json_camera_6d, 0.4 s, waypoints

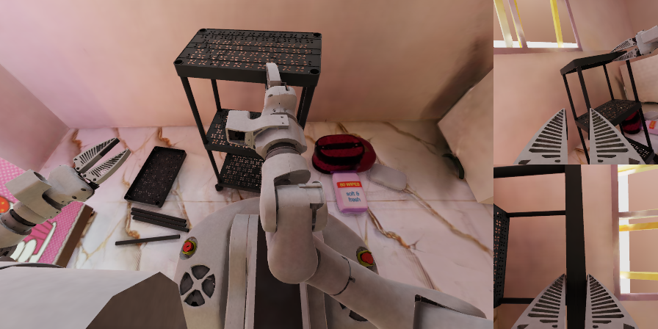R 55 -212 476, -1 -81 59, -2 -59 -81, 35. L -347 -45 542, 66 -67 35, 74 65 -16, 39. Base. Head 5 56. Camera 950, -6 -56 -83
{"right": {"position": [0.055, -0.212, 0.476], "rotation": [-1.000, 0.020, 0.009, -0.019, -0.589, -0.808], "gripper": 0.035}, "left": {"position": [-0.347, -0.045, 0.542], "rotation": [0.116, -0.366, -0.923, 0.743, 0.649, -0.164], "gripper": 0.039}, "base": [0.000, 0.000, 0.000], "head": [0.096, 0.971]}

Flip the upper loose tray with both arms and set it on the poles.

{"right": {"position": [0.055, -0.212, 0.476], "rotation": [-1.000, 0.020, 0.009, -0.019, -0.588, -0.808], "gripper": 0.070}, "left": {"position": [-0.347, -0.045, 0.542], "rotation": [0.116, -0.368, -0.923, 0.742, 0.649, -0.166], "gripper": 0.040}, "base": [0.000, 0.000, 0.000], "head": [0.096, 0.971]}
